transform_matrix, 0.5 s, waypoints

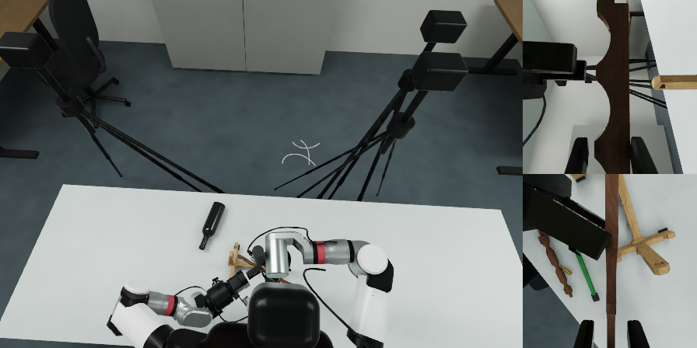R 266 -29 304, 3 8 -100, 91 -42 0, 28. L 288 48 261, 43 -90 1, 0 -1 -100, 31. Camera 72 29 1395, 50 2 -87, 7 -100 1
right matrix: 0.417 0.908 0.032 0.266 0.905 -0.419 0.077 -0.029 0.083 -0.003 -0.997 0.304; gripper: 0.028
left matrix: -0.902 -0.004 0.432 0.288 -0.432 -0.011 -0.902 0.048 0.008 -1.000 0.008 0.261; gripper: 0.031

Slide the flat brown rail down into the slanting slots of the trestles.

right matrix: 0.410 0.911 0.050 0.268 0.906 -0.413 0.087 -0.027 0.100 0.010 -0.995 0.268
left matrix: -0.902 -0.005 0.432 0.287 -0.432 -0.016 -0.902 0.047 0.012 -1.000 0.012 0.261; gripper: 0.000
